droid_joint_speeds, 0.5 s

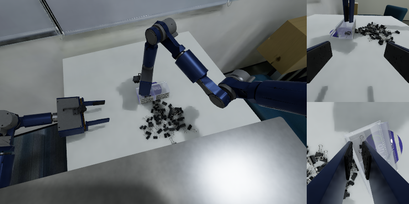R joints -44 99 62 -68 20 106 -38, 525 -69 81, 5 14 -99, 95 -32 1, 14. L joints -94 -86 98 -103 -70 81 69, 464 124 85, 11 -93 -35, -99 -12 0, 86. Torso joints 495. Base. Head -14 58. Camera 117 -14 655, 51 -13 -85, -24 -97 0

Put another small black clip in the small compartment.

[-0.08, 0.06, -0.09, -0.14, -0.06, 0.12, 0.19, 0.82, 0.00, 0.00, 0.00, 0.00, 0.00, 0.00, 0.00, 0.00, 0.000, 0.000, 0.000, 0.000, 0.00, 0.00]
